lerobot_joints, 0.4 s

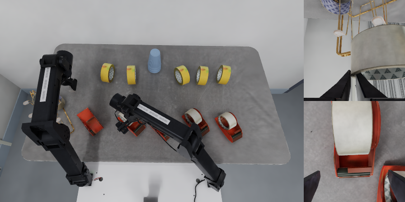R joints 57 132 126 -80 3 12, 261 83 102, 6 4 -100, 71 -70 1, 86. L joints 6 113 116 -90 -48 93, 361 471 239, -6 74 -67, -100 -7 1, 5. Camera 0 1 907, 42 -1 -91, 1 -100 1
{"right_j1.pos": 56.7, "right_j2.pos": 131.5, "right_j3.pos": 126.3, "right_j4.pos": -79.7, "right_j5.pos": 2.7, "right_j6.pos": 11.6, "right_grip.pos": 98, "left_j1.pos": 6.1, "left_j2.pos": 112.5, "left_j3.pos": 116.2, "left_j4.pos": -90.3, "left_j5.pos": -47.6, "left_j6.pos": 93.1, "left_grip.pos": 6}

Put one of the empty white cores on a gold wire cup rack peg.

{"right_j1.pos": 56.2, "right_j2.pos": 134.5, "right_j3.pos": 129.1, "right_j4.pos": -82.6, "right_j5.pos": 1.8, "right_j6.pos": 11.0, "right_grip.pos": 100, "left_j1.pos": 6.1, "left_j2.pos": 112.5, "left_j3.pos": 116.2, "left_j4.pos": -90.3, "left_j5.pos": -47.6, "left_j6.pos": 93.1, "left_grip.pos": 0}
